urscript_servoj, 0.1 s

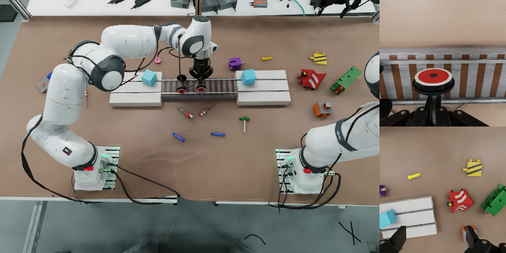R joints -2 -1 -2 -100 0 97 3, 549 -563 418, -5 1 -100, -13 -99 0, 88. L joints -35 45 -17 -80 -1 115 -50, 420 -20 105, -25 -3 -97, 1 -100 2, 8. Camera -248 14 1157, 36 2 -93, 1 -100 -2
servoj([-0.0300, -0.0122, -0.0411, -1.7394, 0.0023, 1.6952, 0.0589]) # right
rq_move(0) # right
servoj([-0.6086, 0.7894, -0.3027, -1.4001, -0.0154, 2.0061, -0.8665]) # left
rq_move(231) # left

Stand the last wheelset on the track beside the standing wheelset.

servoj([-0.6203, 0.8251, -0.2885, -1.3480, 0.0025, 1.9701, -0.8783]) # left
rq_move(255) # left
